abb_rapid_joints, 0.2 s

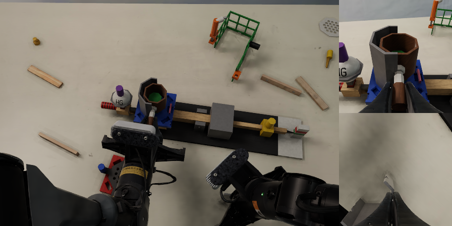R joints 65 71 -28 -11 38 32, 113 -118 86, 21 16 -97, 64 -77 1, 2. L joints -73 106 -30 -69 -63 17, 270 54 107, 93 -16 -33, -17 -99 0, 15. Camera -4 23 705, 44 -2 -90, -1 -100 1
T_ROB_R: MoveAbsJ [64.6,71.1,-27.7,-11.3,37.5,32.0], vmax, fine, tool0;
T_ROB_R: g_MoveTo 2.1;
T_ROB_L: MoveAbsJ [-72.6,106.4,-30.2,-68.7,-62.9,17.4], vmax, fine, tool0;
T_ROB_L: g_MoveTo 14.5;

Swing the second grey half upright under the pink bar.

T_ROB_R: MoveAbsJ [64.7,67.1,-31.8,-10.1,44.7,30.1], vmax, fine, tool0;
T_ROB_R: g_MoveTo 0.0;
T_ROB_L: g_MoveTo 0.0;
